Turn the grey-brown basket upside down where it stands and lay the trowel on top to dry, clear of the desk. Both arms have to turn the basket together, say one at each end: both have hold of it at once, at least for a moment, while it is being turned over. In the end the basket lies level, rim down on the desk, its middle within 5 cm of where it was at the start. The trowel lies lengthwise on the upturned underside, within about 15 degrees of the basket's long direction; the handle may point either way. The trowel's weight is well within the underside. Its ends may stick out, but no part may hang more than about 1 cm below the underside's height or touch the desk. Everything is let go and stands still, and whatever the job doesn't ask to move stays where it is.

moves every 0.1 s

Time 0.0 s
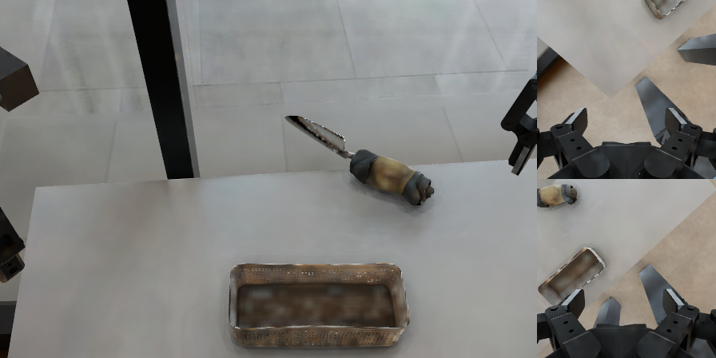C551 R567598323501600502578500437085 L440602313500600497578498437085

R497508500500500500460 L509508501500500500460
R494517501501499500460 L518517502501499500460
R487536501503496499460 L536535504504495498460
R482552502505492499490 L551551505508491496490
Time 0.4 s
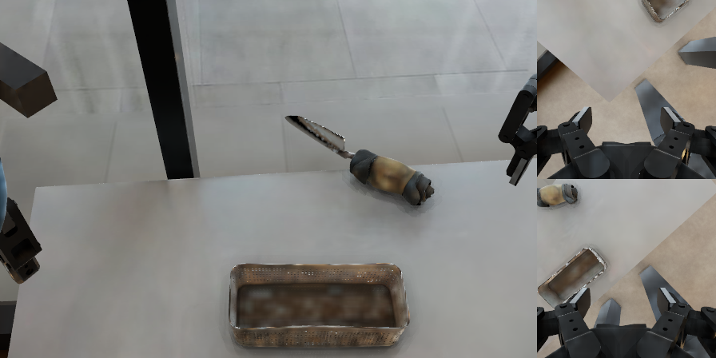C551 R565601323502600503579501438065 L444606314501600498579498438068

R477566503509487498463 L564565507513486494460
R474576504512482498478 L571573509517481491475
R472582505515478498491 L574579511521477489490
R471586506517475497491 L575582512523474488491
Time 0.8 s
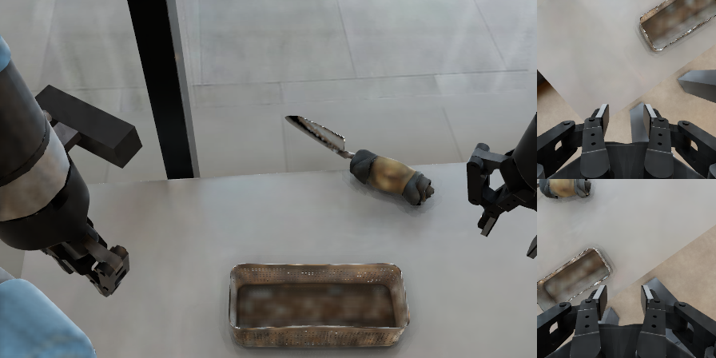C551 R560618325502599513586505449037 L461622317506599513587501450037

R472589507520472497500 L572585514526471486500
R472591509521470496500 L569587515529468485500
R474593511523467496500 L562588519532465483500
R476594513525464495500 L555588521534462482500
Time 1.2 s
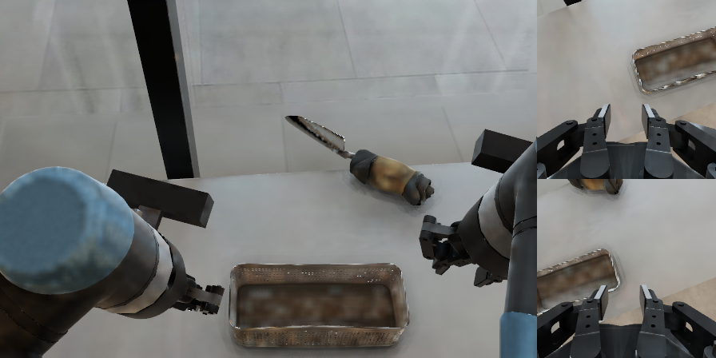C551 R554640328500595530596509473036 L478643323510592538597501474036

R480586513521469496500 L541580521530467484500
R484578512518475497500 L529573521525473487500
R488556508512483498500 L517553515517481491500
R492537503507490499500 L508535510511489494500
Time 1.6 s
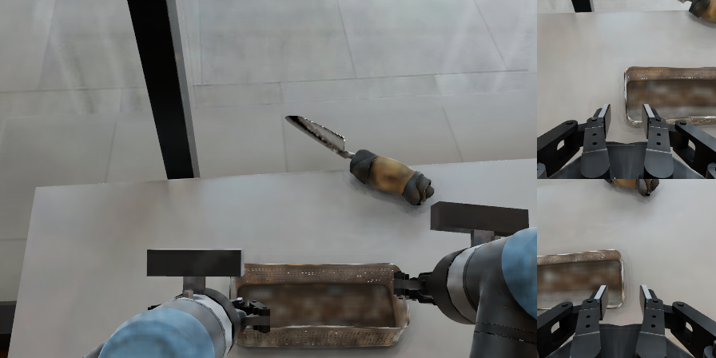C551 R550658332494589544600509496036 L487660328508581559600493497036

R495520500503494499500 L502520504505494497500
R497511498 L499511501502497499500
R498506498 L498506500
R499503498 L498504499
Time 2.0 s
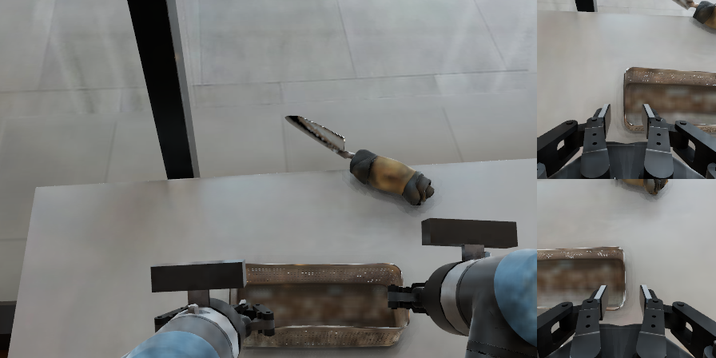C551 R549662332492589546600508501036 L488663329507578562600491500036

L498502499
L499501499
hold
hold
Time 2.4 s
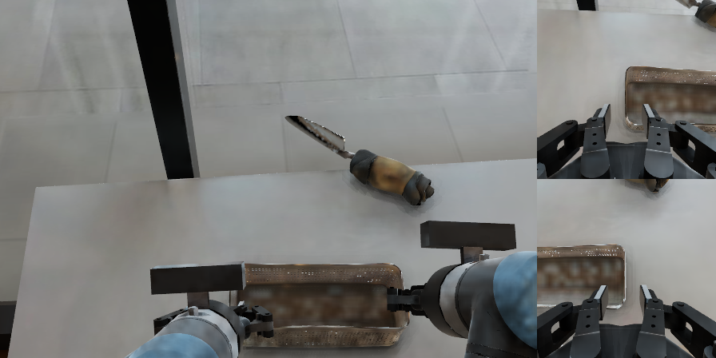C551 R549663331492589545600508501036 L487664329506578562600491501036

hold
hold
R501499501
hold
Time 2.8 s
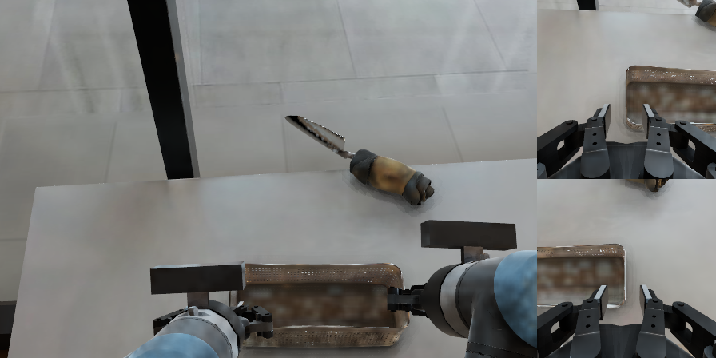C551 R549662331492589545600508501036 L487664329506579562600492501036

hold
hold
R500504503 L500503504
R500508506 L501507507
R500518511 L501516515
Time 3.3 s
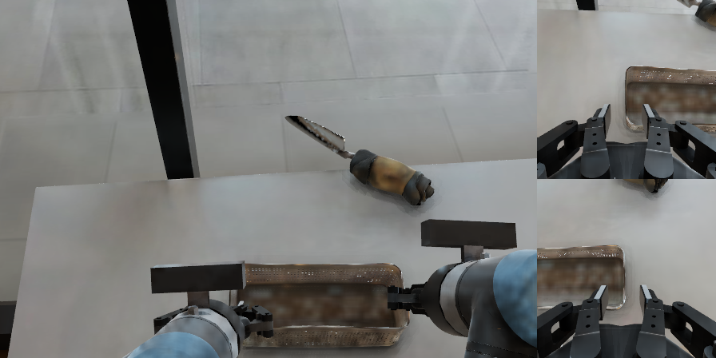C551 R549663332492589546600508500036 L487664330507579561600492500036

R499527517501500501500 L502524522
R498536521 L502532528
R497542523 L503537532501500499500
R496540521 L502536530
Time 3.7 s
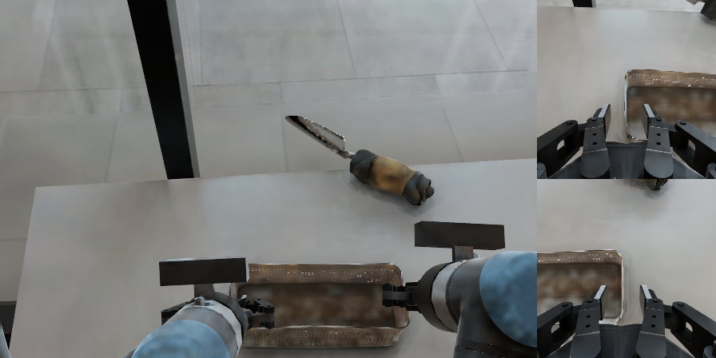C551 R549670337492588546600509500036 L488671335507578562600491500036

R496536519 L502533527
R496529514 L501526521
R497523511 L501521516
R497515506 L500514511
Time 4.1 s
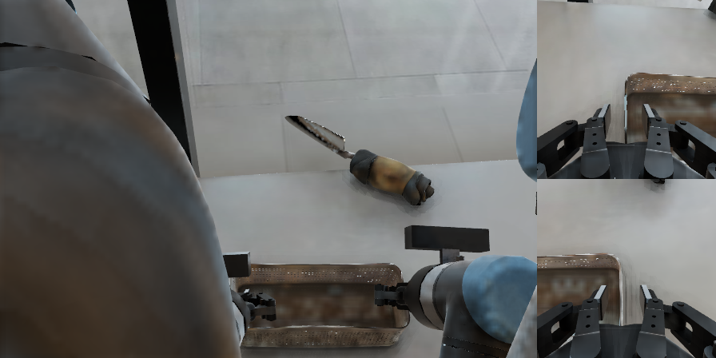C551 R549678341492588547600509500036 L488677341507578562600491500036

R498510503 L500509507
R498505501 L499505504
R498503500 L499503502
R498502500 L499502501
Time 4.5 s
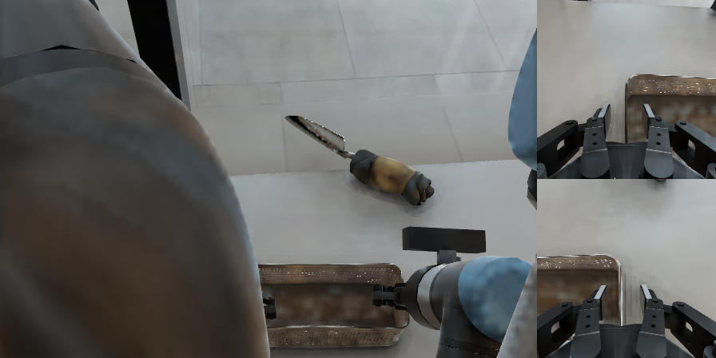C551 R548679342492588547600509500036 L488679342507578562600491500036

R498501499
R499501499
hold
hold
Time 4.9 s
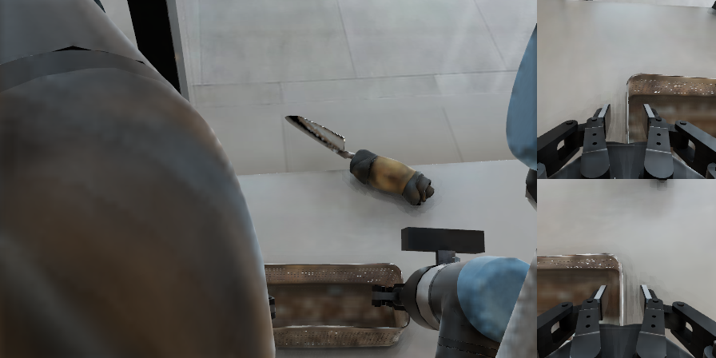C551 R548679342492588546600509500036 L488679342507578562600491500036

hold
R500500500500500500464 L500499500500500500464
R500500500500500500464 L500499500500500500464
R500500500500500500464 L500499500500500500464
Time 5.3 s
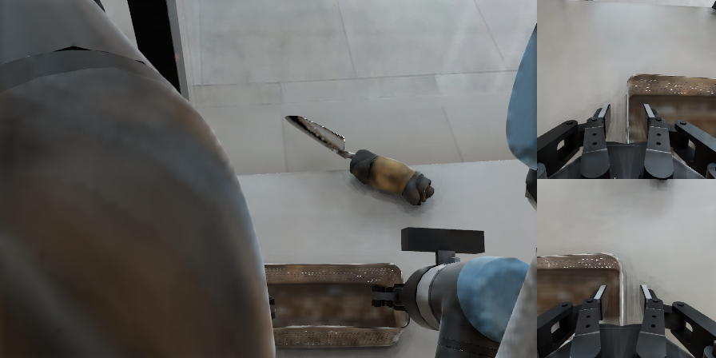C551 R548679342492588546600509500030 L488679342507578562600491500031

hold
R500500500500500500476 L500499500500500500474
R500499500500500500491 L500499500500500500489
R500500500 L500500500
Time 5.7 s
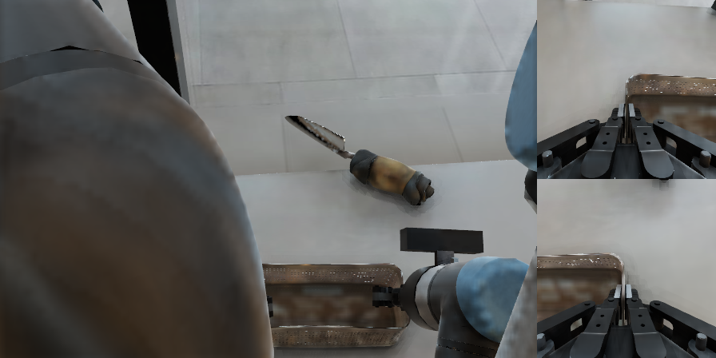C551 R548679342491588546600509501003 L489679342507578562600491500003

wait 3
R500495500 L500495500
R500489500499500500497 L500489500499500500497
R500480500490501500497 L500480502490501500497
R500472500482502501497 L500473503482502500497
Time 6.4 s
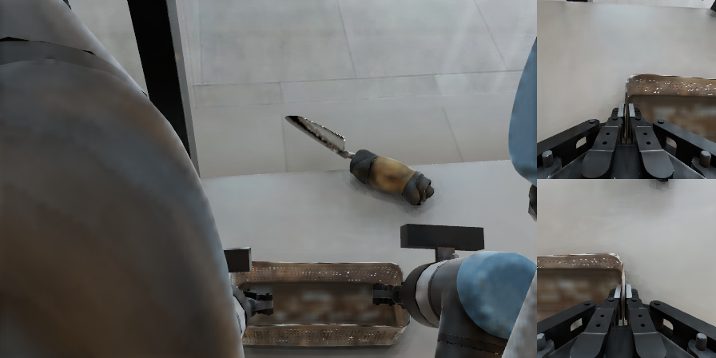C551 R548677341492589544600509500003 L489677342507580560600491500003

R500472499473503501497 L500473505473503501497
R500474499467503501497 L500475506466503501497
R500477498463504502497 L500479506462504501497
R500480497461504502497 L500482505460504501497
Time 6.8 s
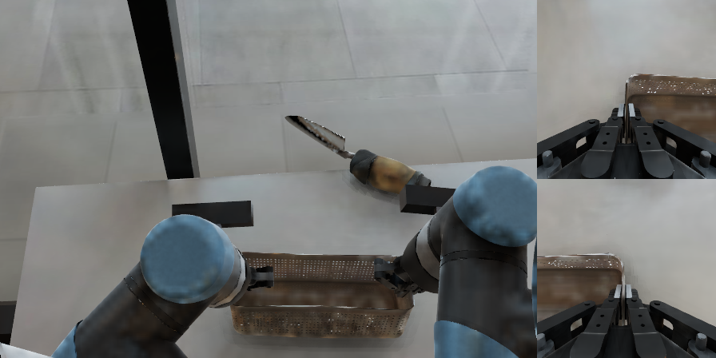C551 R548673341492598520599509495003 L489672344507592538600492500003

R500483497460504502497 L500485505460504501497
R500485497460504503497 L500487505459504502497
R500488497460504503497 L500490505459504502497
R500491497459504503497 L500492505459504502497
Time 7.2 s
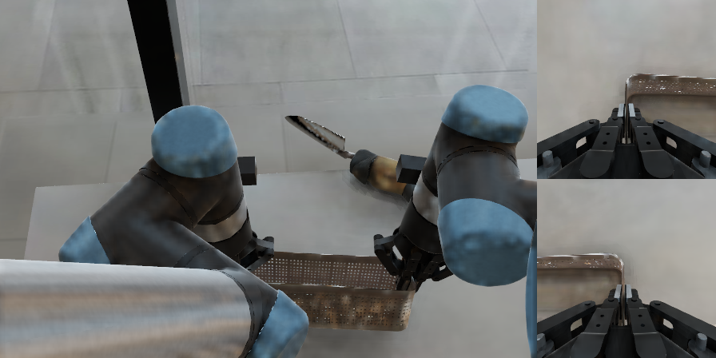C551 R548670340490599487599508489003 L489669345507600505600493499003

R500494497459504504497 L500496504459503503497
R500496497459504504497 L500498504459503503497
R500498497459504504497 L501500504459503504497
R500500496459504505497 L501502503459504504497
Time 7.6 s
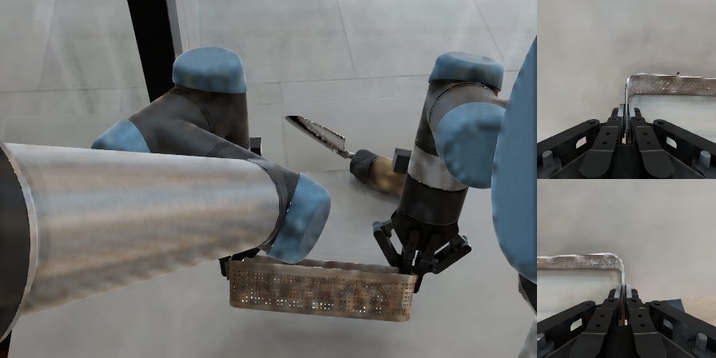C551 R548669340487588455598506483003 L489669346504596471600495498003

R500502496460504505497 L501505503459504505497
R500504496460504506497 L501506503459504505497
R500510496460504506497 L501512503459504505497
R500514496460504506497 L501516503459503506497
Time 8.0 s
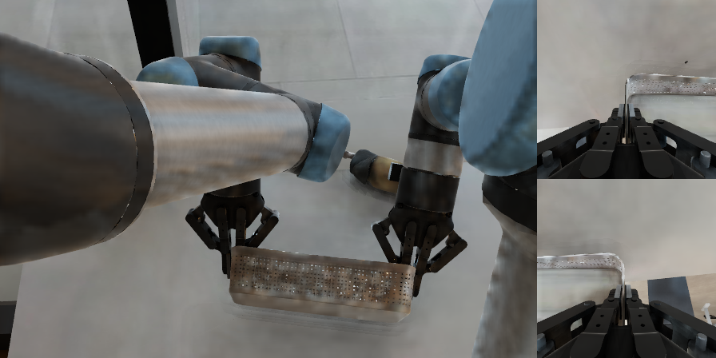C551 R548670338482568428598503479003 L489670347499580441600498495003

R500519497466504505497 L501521502466503505497
R500521498473503504497 L501523501473502504497
R500520499483503503497 L501522501482501502497
R501517500490502502497 L500519500489500501497
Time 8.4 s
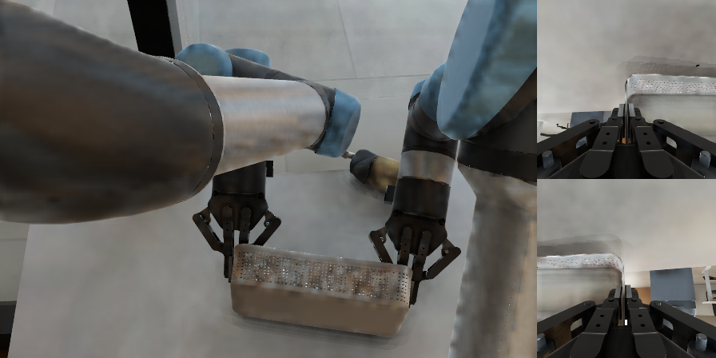C551 R547675337479548415597501476003 L489675347495564423600500493003

R501512501495501501497 L500514500494500500497
R501508501 L500509500497500500497
R501504501 L500506500
R501502501 L500504500
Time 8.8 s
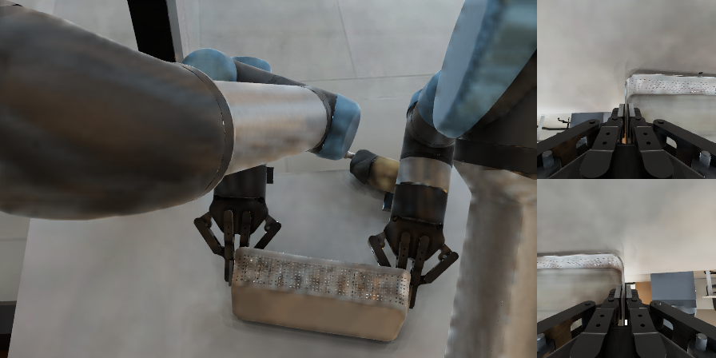C551 R547677337478545413597500476003 L489677347495561421600500493003

L500503500
L500502500
L500502500
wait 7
R501501501500501500540 L500501500500500500540
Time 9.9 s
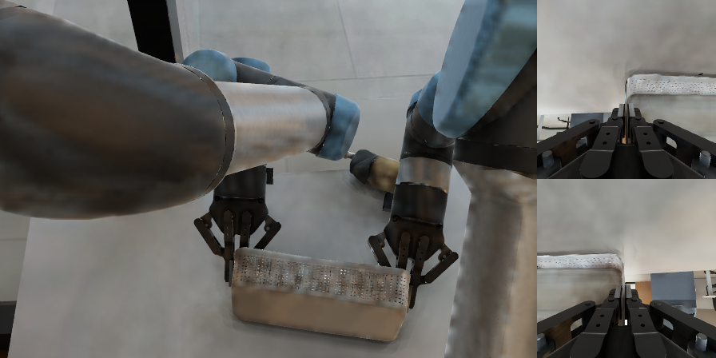C551 R547677337478545413597500476003 L489677348495561421600500493003

R501501501500501500540 L500501500500500500540
R502497508500501500540 L502497507500500500540
R504494516500501500540 L503494514500500500540
R508481529500501500540 L503481528500500500540
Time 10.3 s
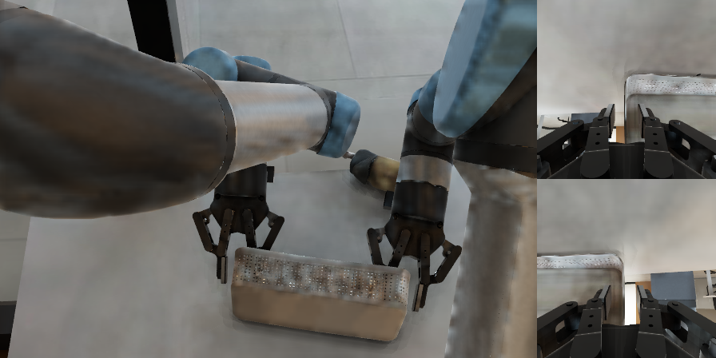C551 R548677339478545413597500476036 L490677349495561421600500493034

R512469540500501500540 L503469540500500500540
R513458538502508496540 L501458539503492503540
R513451533504515493540 L499451535505484505540
R510455520508528486534 L497456522510471508537
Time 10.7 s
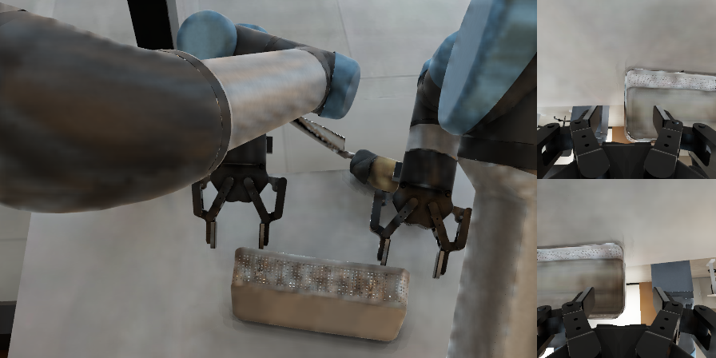C551 R550669347475547415596498471071 L490669358498562421600502499067

R507462509511538481521 L496461511513461511525
R504470498514546477506 L496469500516453513510
R501478491515551475500 L496476491518448514500
R499484484516554474500 L495482484518446515500
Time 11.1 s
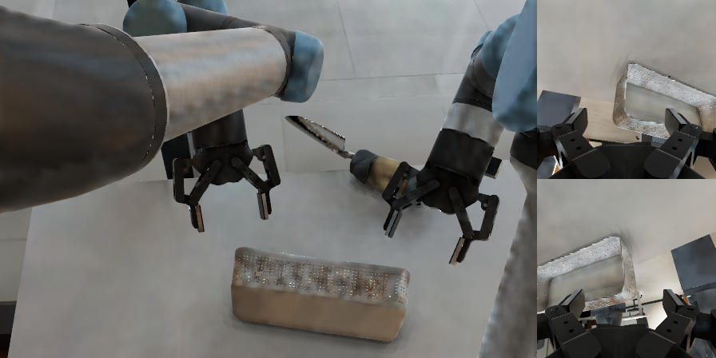C551 R551661348458561433578487439085 L489661359517572432593510535085

R498488480516555473500 L495487479519445515500
R497493476516555473500 L494491475519444515500
R496496474516555473500 L494494473519444515500
R495499474517555473500 L495497473519444515500
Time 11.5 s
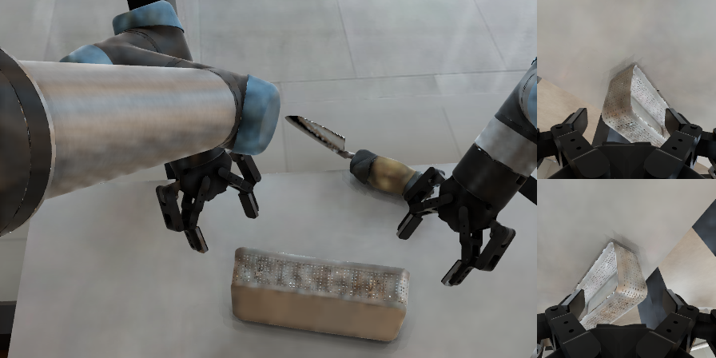C551 R551659343451579464540484410085 L488660354532584457566513574085

R495501475517555473500 L495499473519444515500
R495503478515549477500 L497501476517450513500
R496504481513543480500 L497503480515457511500
R497503487510530487500 L498502486511470507500
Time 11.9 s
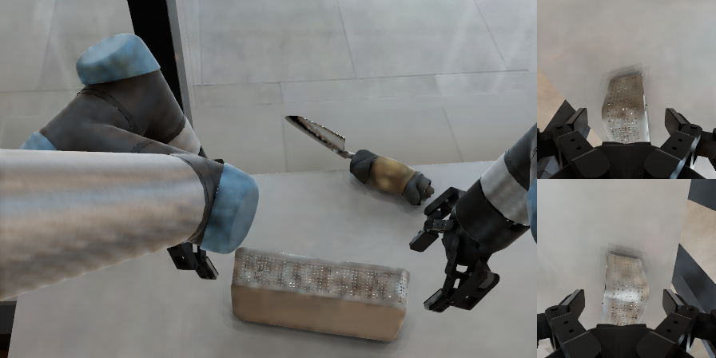C551 R550660337460592494497492400085 L487660348534593483529507596085

R498502492506519492500 L499501491507481504500
R499501495504510496500 L500499495504489502500
R499500497502505498500 L500498497503495501500
L500498498502497500500
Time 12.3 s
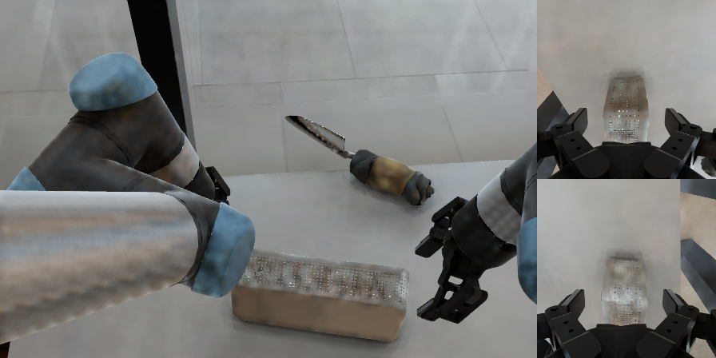C551 R550661336464593503485497401085 L487661347533594491517503599085

L500498498
hold
hold
hold
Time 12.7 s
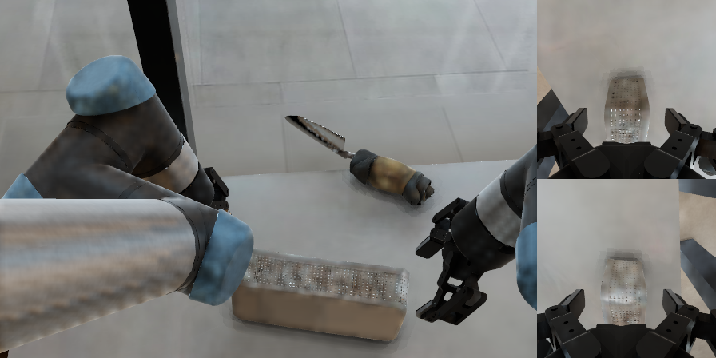C551 R550661336465594504484498401085 L487660346533594493515502599085

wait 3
R499504501 L502505501
R498508502 L504509501
R494518503 L508518500
R491527503 L511527500
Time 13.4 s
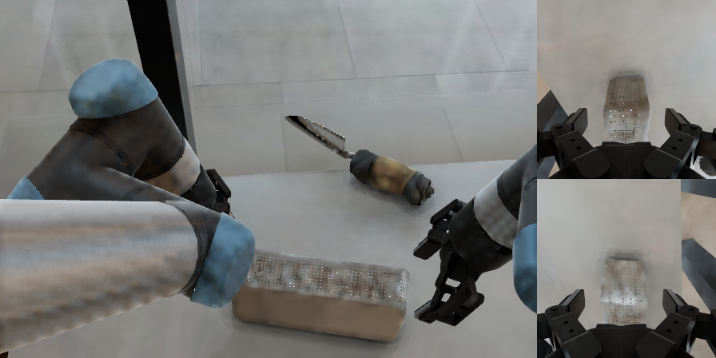C551 R549662336465594503484498401085 L488662346533594493516502599085

R489531502 L512530499
R489531502 L512531498
R490526501 L510527498
R492521501 L507523498
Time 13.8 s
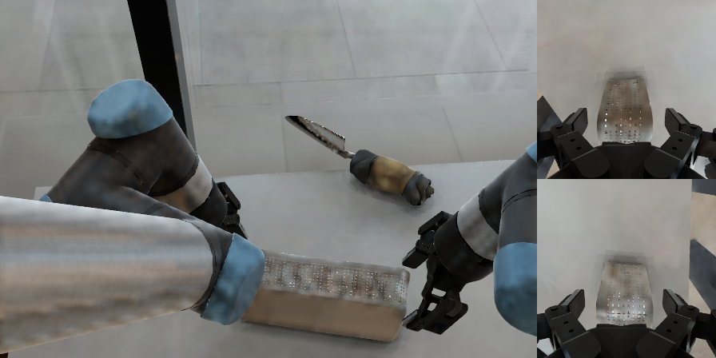C551 R547669336465594503484498401085 L491669346533594493516502599085

R494515500 L505516498
R496509500 L503511499
R498506500 L501507499
R499503500 L500505499
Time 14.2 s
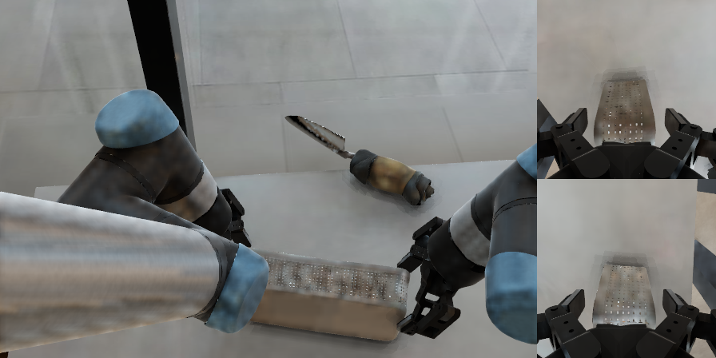C551 R546672337465594503484498401085 L492671346533594493516502599085

R499502500 L500503499
L500503499
L500502499
hold
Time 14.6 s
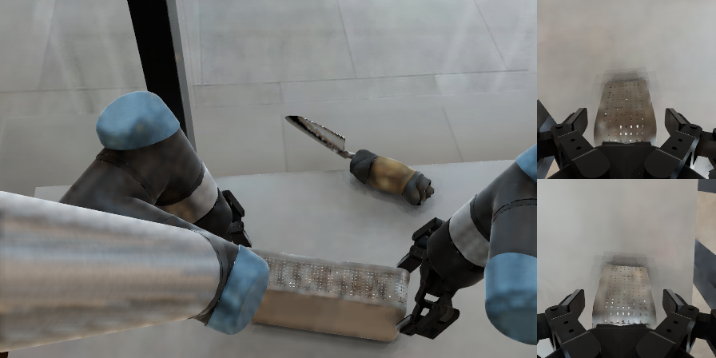C551 R546672337465594503484498401085 L492672346533594493516502599085

hold
hold
hold
hold
R500500500500500500460 L500500500500501500460
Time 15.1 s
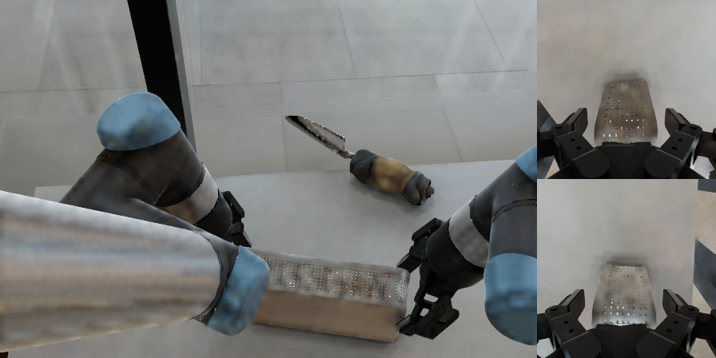C551 R545672337465594503484498401085 L492672346533594493515502599085

R500499500500500500460 L500499500500501500460
R500499500500500500460 L500499500500501500460
hold
R500499500500500500460 L500499501500500500460
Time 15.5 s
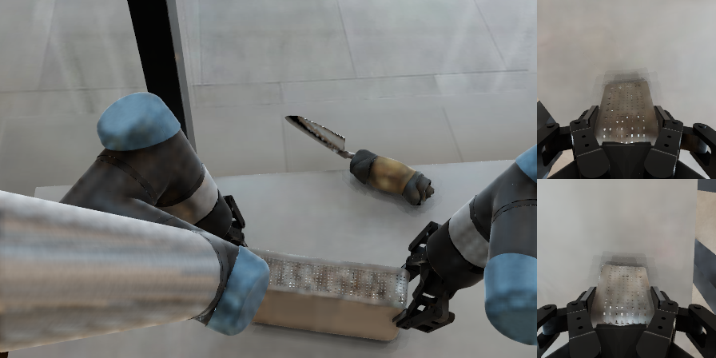C551 R545672337465594503484497401056 L492672345533594492516502599057

R500499500500500500460 L500499501500500500460
R500499500500500500460 L500498501500500500460
R500499500500500500460 L500498501500500500460
R500496500498500500460 L500495501499500500460
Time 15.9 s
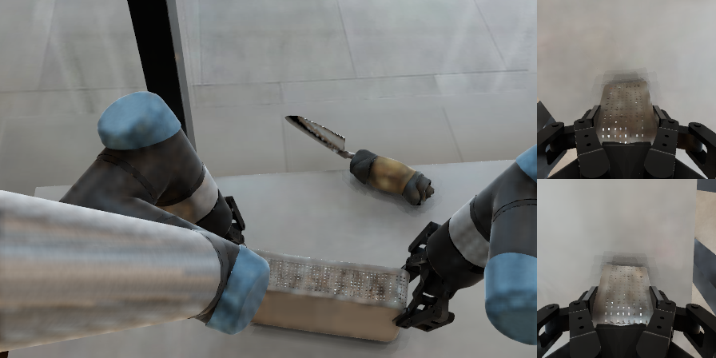C551 R545672336465594503484497401054 L491672345533594492516503599054

R500492500497500500490 L500491501497500500490
R500488499489499502490 L500487500489500502490
R500485498481499503490 L500484499482500503490
R500486497474499504490 L499486498474500505490
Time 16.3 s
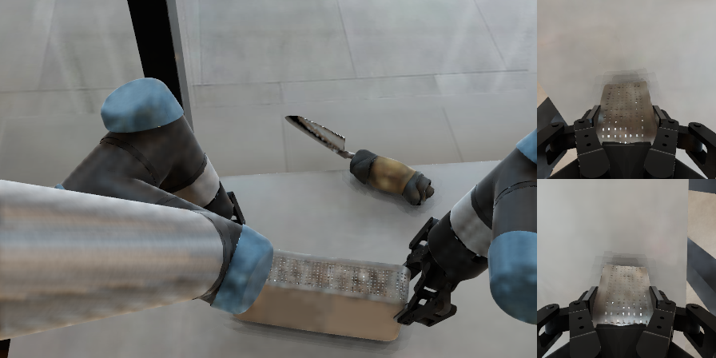C551 R545670336464593496484489402054 L491670345532594485516510598054

R499489497468500505490 L499488497469500506490
R499493496465500506490 L498492496465500506490
R499496495463500506490 L498496495463499507490
R499499495462500507490 L498499495462499507490
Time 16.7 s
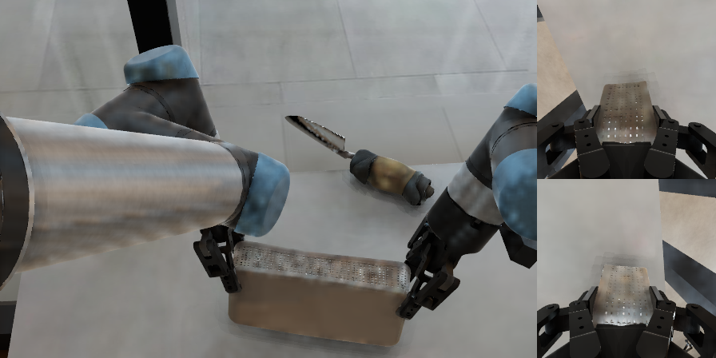C551 R545667335460587471485462409054 L491667344527587459515538591054

R499501495462500507490 L498501495462499507490
R499505495462500507490 L498505494462499507490
R499508495462500507490 L498508494462499507490
R499513495465500506490 L498513494465500506490
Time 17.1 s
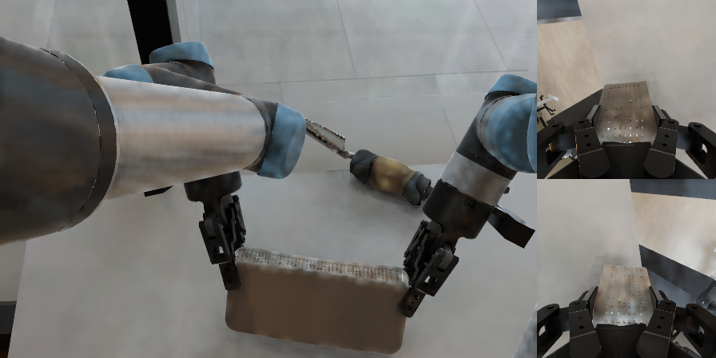C551 R545668334456571445488435425054 L491668343523572434512565575054

R499516495468500505490 L499516495468500506490
R499516496476500504490 L499517496476500504490
R500515498484500502490 L499516497484500503490
R500512499490500501490 L499512498490500502490
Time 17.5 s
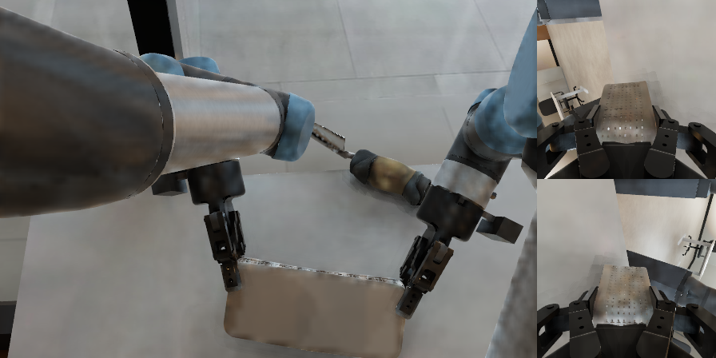C551 R545671333454556431491420441054 L491671342521557420510580559054

R500508500495500501490 L500508499495500501490
R500506500 L500506499
R501504500 L500504499
R501503500 L500503499
